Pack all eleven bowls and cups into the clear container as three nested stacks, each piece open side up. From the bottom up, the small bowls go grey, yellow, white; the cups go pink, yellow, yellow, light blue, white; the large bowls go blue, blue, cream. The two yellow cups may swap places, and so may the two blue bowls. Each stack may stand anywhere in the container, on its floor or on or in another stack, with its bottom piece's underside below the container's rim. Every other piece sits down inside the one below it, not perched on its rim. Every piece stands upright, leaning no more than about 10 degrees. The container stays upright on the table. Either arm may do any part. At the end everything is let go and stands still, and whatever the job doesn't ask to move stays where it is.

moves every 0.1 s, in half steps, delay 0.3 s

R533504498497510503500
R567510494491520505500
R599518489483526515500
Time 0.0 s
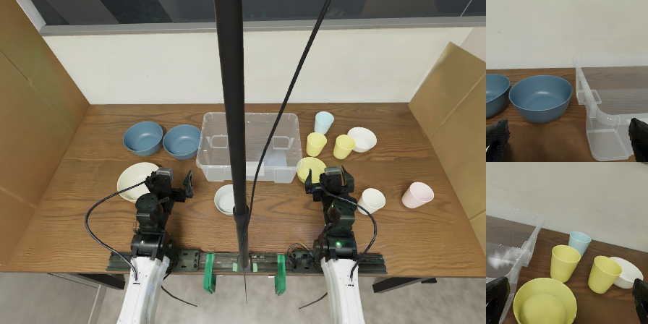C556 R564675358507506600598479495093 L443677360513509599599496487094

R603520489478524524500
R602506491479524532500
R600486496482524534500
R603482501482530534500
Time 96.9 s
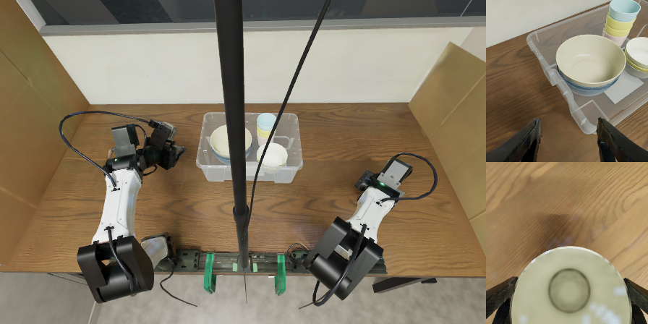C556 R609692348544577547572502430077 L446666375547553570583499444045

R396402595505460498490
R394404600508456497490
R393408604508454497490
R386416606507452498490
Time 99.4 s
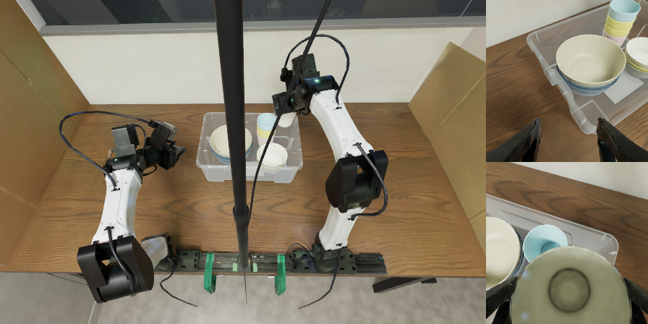C556 R534656409483578561597502525077 L446666375547553570583499444045

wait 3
R481502516
R462504532
R442516550
R439528558
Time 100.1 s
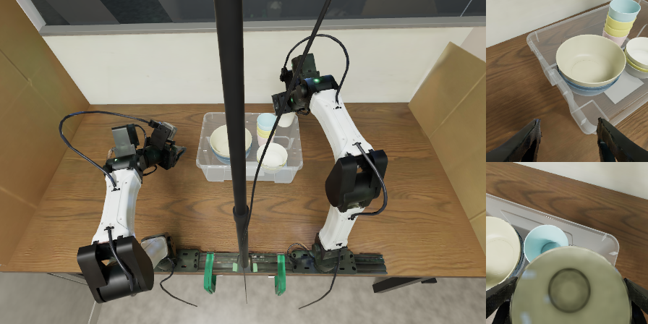C556 R534656410482578560597502526077 L446666375547553570583499444045

R454544551496506499490
R472554538495510496490
R494560521497512497490
R508562512501512498490
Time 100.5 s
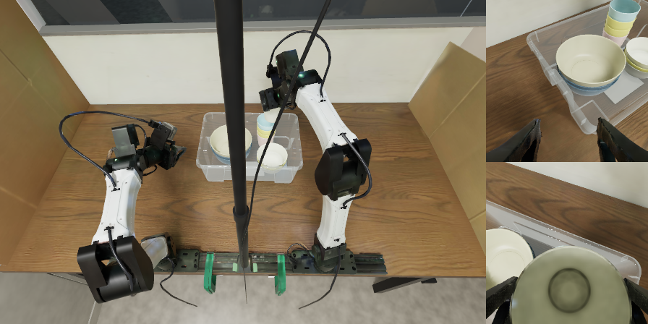C556 R524657417479578560595502530077 L446666375547553570583499444045

R515578500499510497490
R520592488495510496490
R518560492501508498490
R517534494502508501490
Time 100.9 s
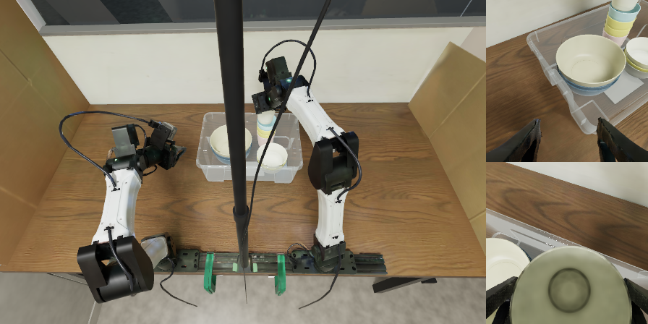C556 R518668423480578559596502530077 L446666375547553570583499444045

R515514495504508501490
R516508493504508501490
R517506489502508501490
R517500489500506500490
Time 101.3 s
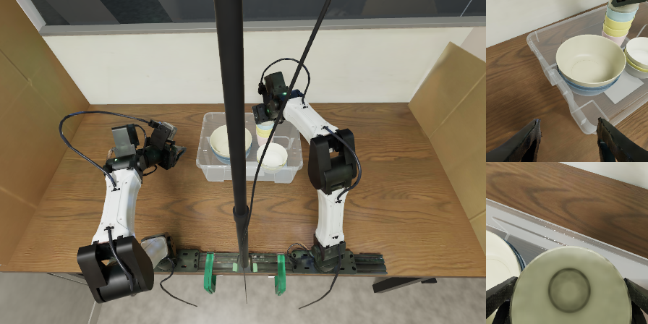C556 R518680423481579558596502529077 L446666375547553570583499444045

R516498487500506500490
R515498489500506500490
R515498489500506500490
R517498489500506500490
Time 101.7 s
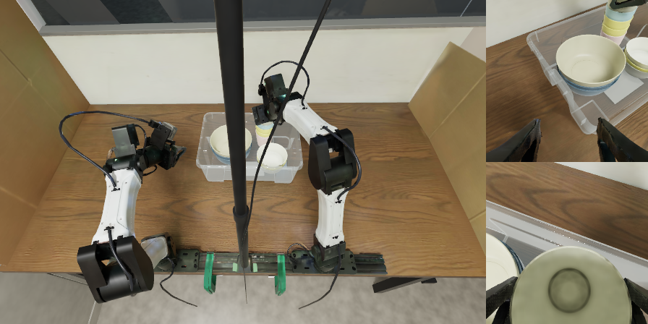C556 R518681424481578559596502529077 L446666375547553570583499444045

R515498489500506500490
R512498492
R508498497
R506498500
R504498500
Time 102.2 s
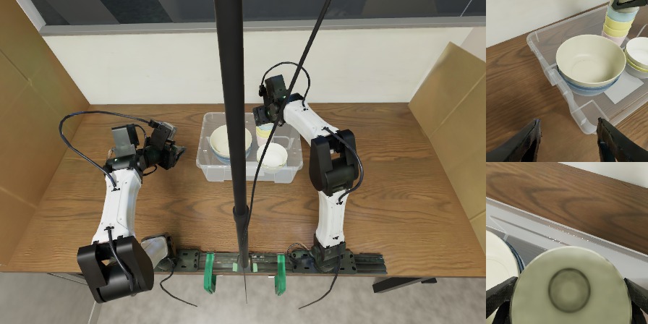C556 R519681422481578560596502528077 L446666375547553570583499444045

R504498500
R504498501
R504498501
R504498501
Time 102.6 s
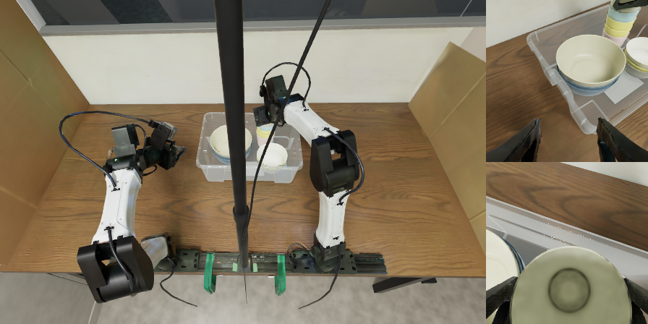C556 R519681422482578560596502527077 L446666375547553570583499444045

R502498501
R502498501
hold
R502498501
R502498501
hold
R501498503500500500518
R501498503500500500518
R501496503500500500516
hold
R494464510506500502500
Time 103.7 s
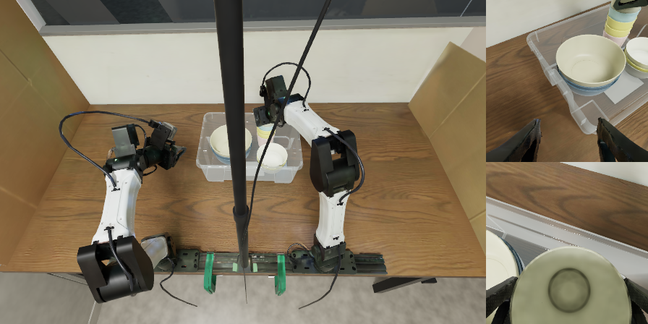C556 R520681422482578560596502526077 L446666375547553570583499444045

R491428522511500504500
R491396522515500506500
R495384517515500506500
R513428484504500501500
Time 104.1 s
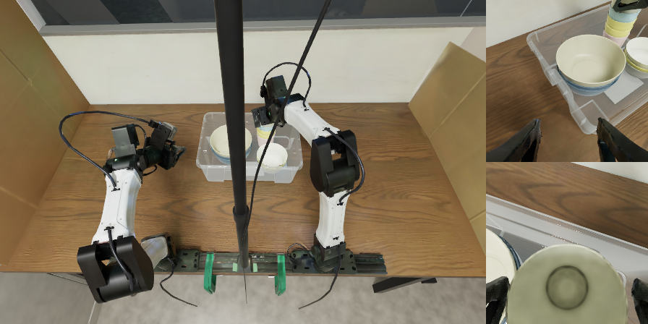C556 R520680421483579559597501526093 L446666375547553570583499444045

R529460460496502499500
R554484429496500500500
R571504406497496501500
R588512397507488505500
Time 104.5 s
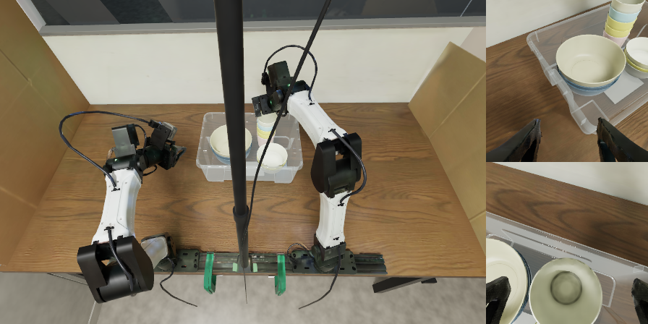C556 R521667421483577562597501525093 L446666375547553570583499444045

R590508402515480510500
R590510396521472512500
R585514392523466513500
R575516385525460512500
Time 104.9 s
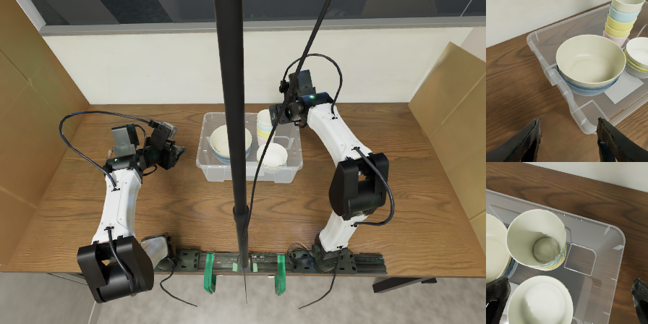C556 R534665408485576563598501522093 L446666375547553570583499444045

R566516386525456512500
R546514400523454511500
R528512412522452511500
R500510434517452511500
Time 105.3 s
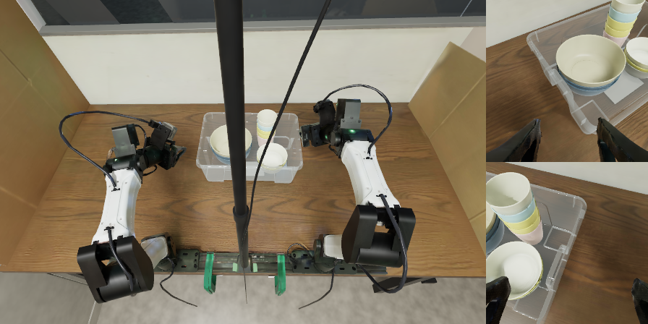C556 R556665390479565573597503526093 L446666375547553570583499444045

R486504449516454508500
R473498475515462506500
R476496491513472505500
R477500498509482506500
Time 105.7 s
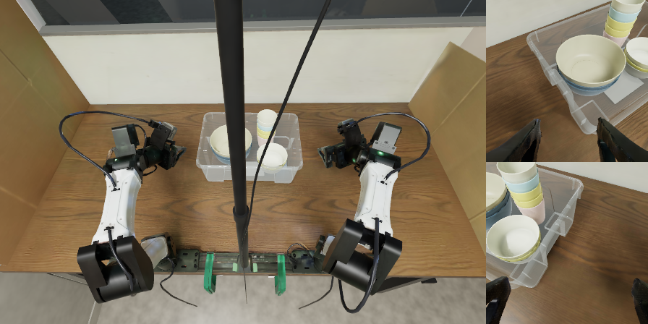C556 R569667373466558574592504539093 L446666375547553570583499444045

R483504500503488508500
R486506499501490509500
R487506501501490509500
R489508500499494508500
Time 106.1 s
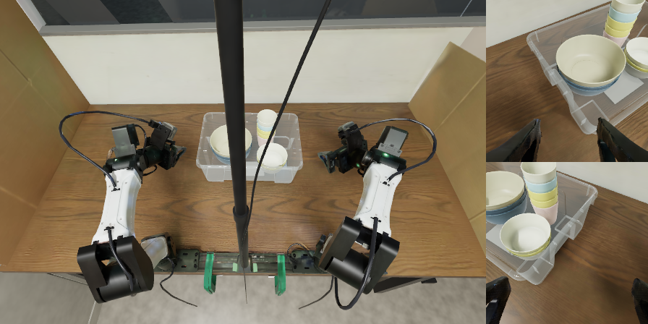C556 R567666371459554574588501548093 L446666375547553570583499444045

R494510500498496506500
R497508501
R499506502
hold
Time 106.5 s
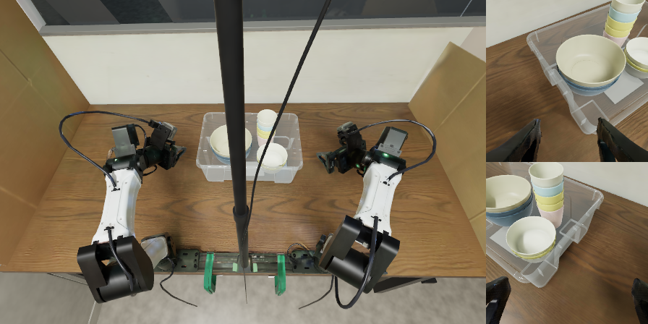C556 R566666371455552573586502551093 L446666375547553570583499445045

hold
hold
hold
hold
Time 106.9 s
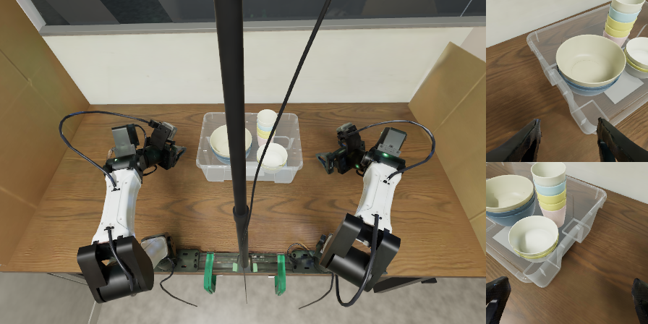C556 R565667371454552572586504552093 L446666375547553570583499445045

hold
hold
hold
hold
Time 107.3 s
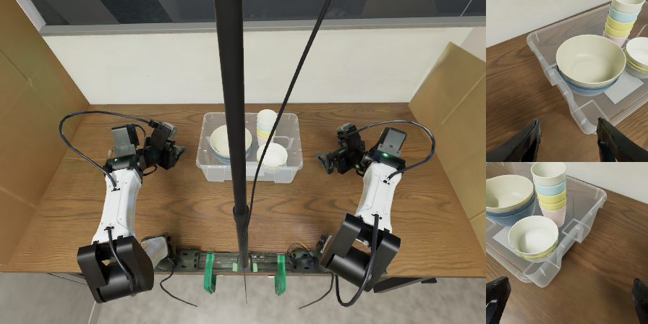C556 R565667371454552572586504552093 L446666375547553570583499445045

hold
hold
hold
hold
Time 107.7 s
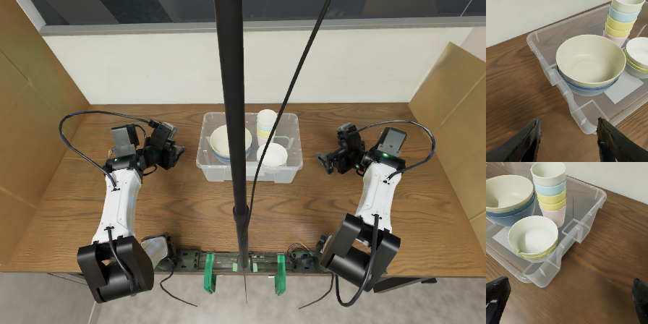C556 R565667371454552572586504552093 L446666375547553570583499445045

hold
hold
hold
hold
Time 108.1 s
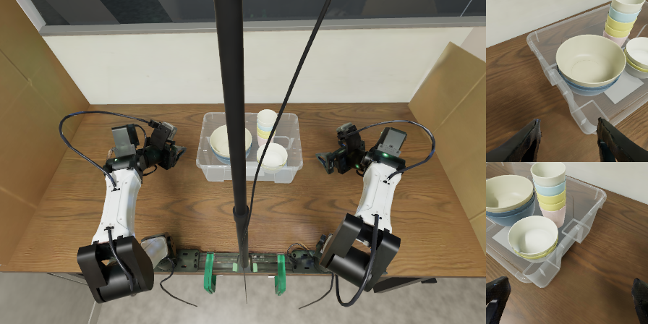C556 R565667371454552572586504552093 L446666375547553570583499445045

done
